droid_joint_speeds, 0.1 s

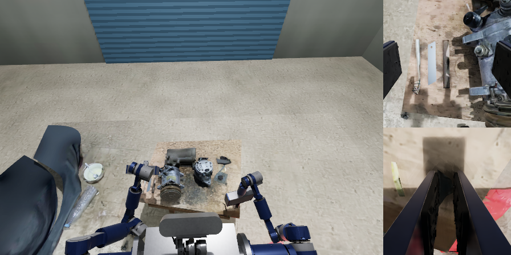R joints -75 76 77 -111 20 121 8, 349 -283 13, 0 0 -100, 21 -98 0, 10. L joints -117 -110 121 -113 18 121 -18, 502 228 198, 46 -4 -89, -9 -100 1, 69. Camera -119 6 1230, 68 -3 -73, -5 -100 0

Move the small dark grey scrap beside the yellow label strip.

[-0.01, 0.02, -0.01, 0.02, 0.00, 0.00, 0.01, 1.00, 0.00, 0.00, 0.00, 0.00, 0.00, 0.00, 0.00, 0.18]
